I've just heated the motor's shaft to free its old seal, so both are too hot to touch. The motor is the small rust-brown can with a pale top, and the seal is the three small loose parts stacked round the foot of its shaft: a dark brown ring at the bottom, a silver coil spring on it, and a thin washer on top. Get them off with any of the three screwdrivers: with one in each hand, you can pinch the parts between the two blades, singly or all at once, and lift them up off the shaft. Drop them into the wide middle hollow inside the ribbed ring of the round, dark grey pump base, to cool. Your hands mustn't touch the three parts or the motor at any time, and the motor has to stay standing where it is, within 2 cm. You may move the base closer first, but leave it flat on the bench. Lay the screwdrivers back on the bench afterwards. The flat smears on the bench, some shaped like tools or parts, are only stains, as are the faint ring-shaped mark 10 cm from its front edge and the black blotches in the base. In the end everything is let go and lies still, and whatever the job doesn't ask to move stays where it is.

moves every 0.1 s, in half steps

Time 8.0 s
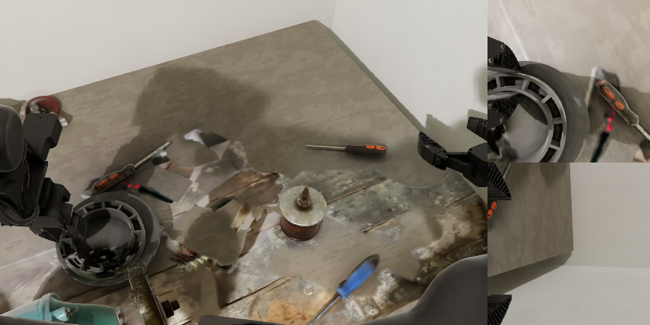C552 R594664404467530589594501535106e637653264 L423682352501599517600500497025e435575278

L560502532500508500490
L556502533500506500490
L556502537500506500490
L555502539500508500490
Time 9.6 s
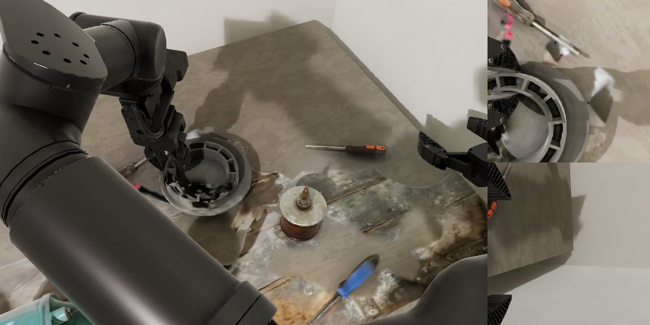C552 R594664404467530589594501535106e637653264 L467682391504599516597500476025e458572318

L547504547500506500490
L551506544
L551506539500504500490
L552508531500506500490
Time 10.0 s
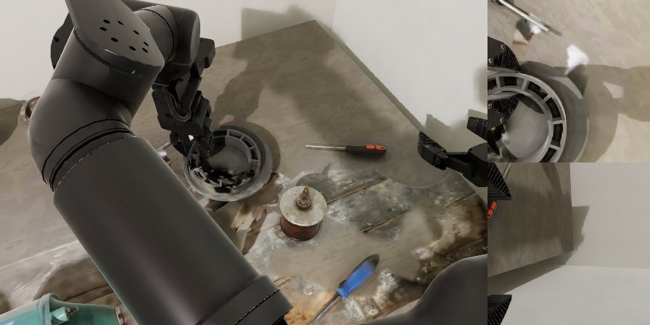C552 R594664404467530589594501535106e637653264 L478682400505599516596500472025e467574326

L556510526
L547508518
L546508515500504500490
L551510518
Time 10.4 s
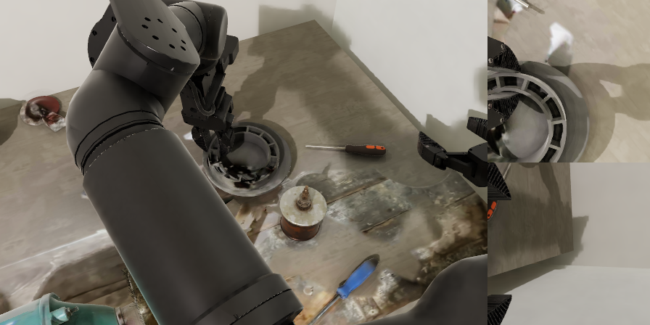C552 R594664404467530589594501535106e637653264 L489684404506599516595500470025e474577330

L548508514
L538510512499502502490
L530512511
L535512509500502500490
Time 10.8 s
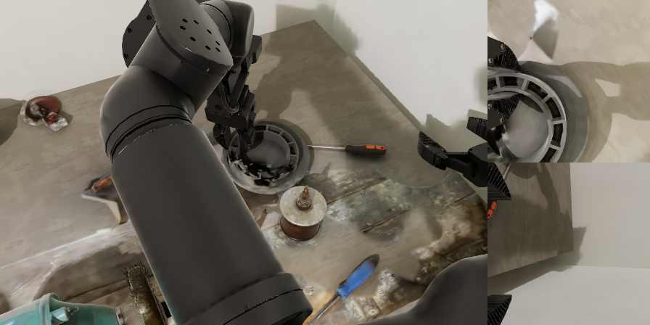C552 R594664404467530589594501535106e637653264 L498685406506599516595500468025e481579333

L525510508e513518506
L513506506
L507510503
L499516502
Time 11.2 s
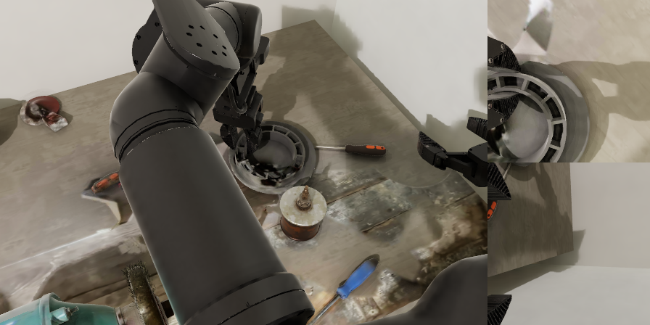C552 R594664404467530589594501535106e637653264 L500687407506599516595500468025e483581334

L498518499
L498516499
L497512501
L497512501
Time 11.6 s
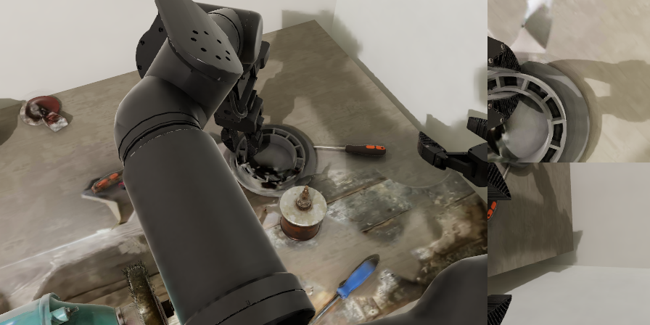C552 R594664404467530589594501535106e637653264 L501689407506599516595499468025e483583334

L496512500
L496514498e494518498
L496512498e494518498
L497508497
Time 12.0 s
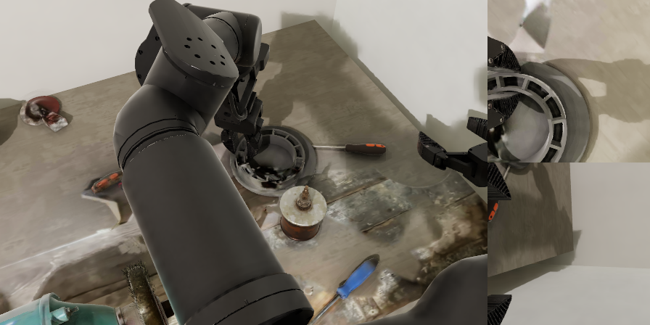C552 R594664404467530589594501535106e637653264 L501691408506598516595500468025e483585334

L497506497
L497506497
L497506497
L497506497
L497506497
L497506497
L497504497
L497488497
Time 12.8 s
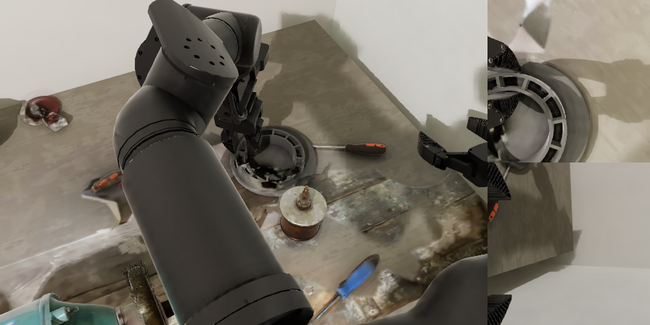C552 R594664404467530589594501535106e637653264 L501691408506599516595500468025e482585334

L495472496
L480472491
L469476491
L475488493
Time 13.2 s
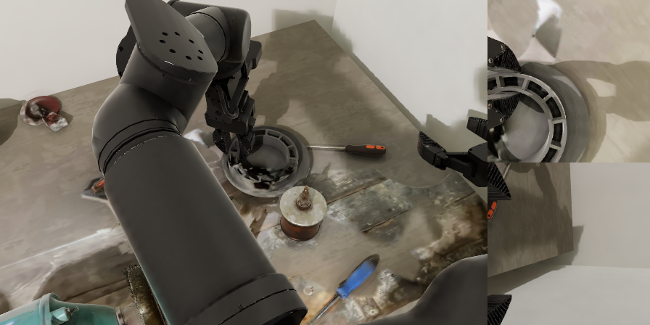C552 R594664404467530589594501535106e637653264 L496687405505599515595500468025e478582332

L481494494
L482498492
L475498492
L486496496
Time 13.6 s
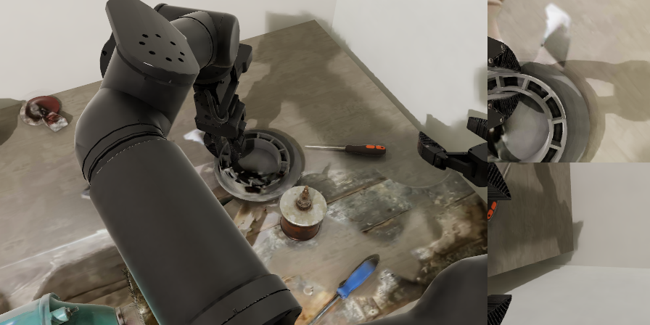C552 R594664404467530589594501535106e637653264 L492688403505599515595500468025e474582331

L496502500
L500506504
L501508503
L499508502
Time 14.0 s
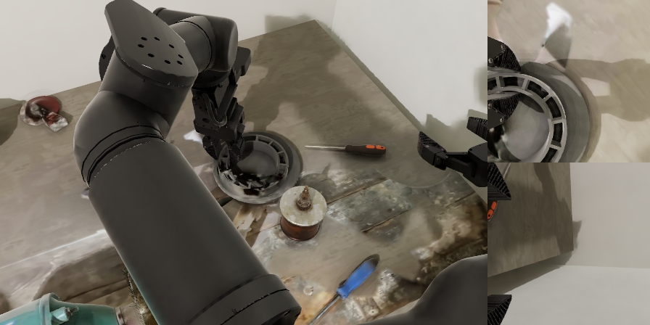C552 R594664404467530589594501535106e637653264 L492690403505599515595500468025e474583330

L499504502
L501506503
L500506504
L500504504
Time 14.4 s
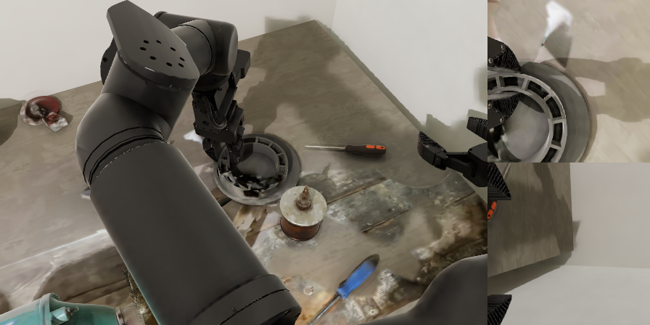C552 R594664404467530589594501535106e637653264 L491691403505599516595500468025e474583330

hold
hold
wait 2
L500500500500502500540
L500500500500502500540
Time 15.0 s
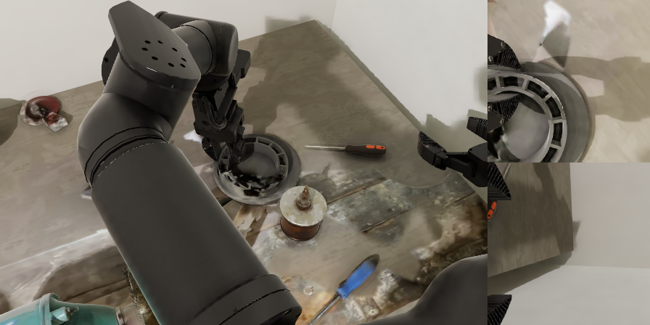C552 R594664404467530589594501535106e637653264 L492691403506599516595500467039e474584331

L500500500500500500540
L500500500500500500540
L500500500500500500540
L500500500500500500533
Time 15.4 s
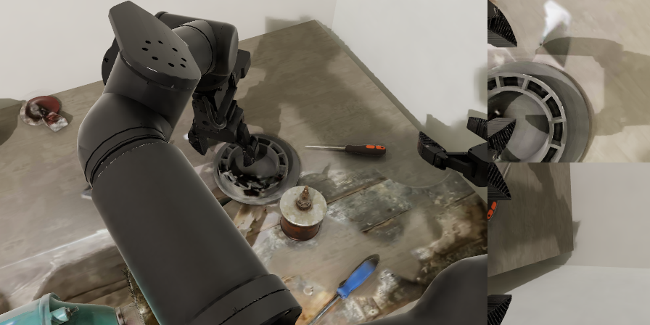C552 R594664404467530589594501535106e637653264 L492691403506599516595500467092e474584331

L500500500500500500519
L500500500500500500508
hold
hold
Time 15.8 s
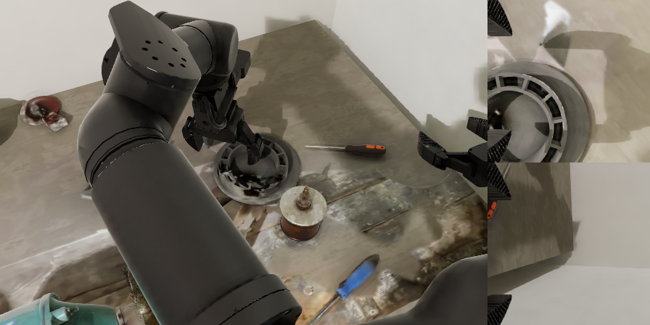C552 R594664404467530589594501535106e637653264 L492691403506599516595500467106e474583331

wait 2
L498484499
L498468499
L485444500
L475430498
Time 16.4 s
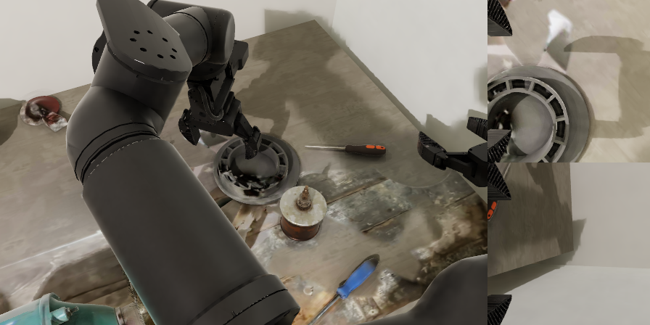C552 R594664404467530589594501535106e637653264 L489684402506599515595500467106e472579329

L453450493503510499500
L438480488505522498500
L434496482503522499500
L436500481501520498500
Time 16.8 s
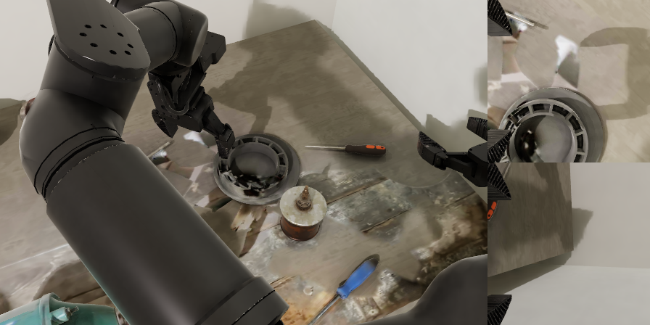C552 R594664404467530589594501535106e637653264 L479679401508598517590500456106e465575324

L435502483503522499500
L428506480503522499500
L458504486501514498500
L455504487501512498500
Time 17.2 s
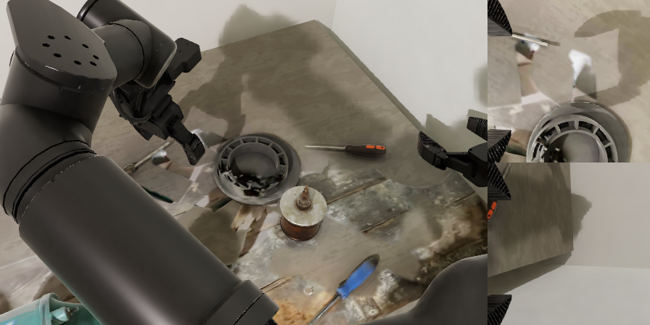C552 R594664404467530589594501535106e637653264 L466680398512598517583500444106e458574319

L445504487503520497500
L424508480503522499500
L456506486500514500500
L452506490502506501500
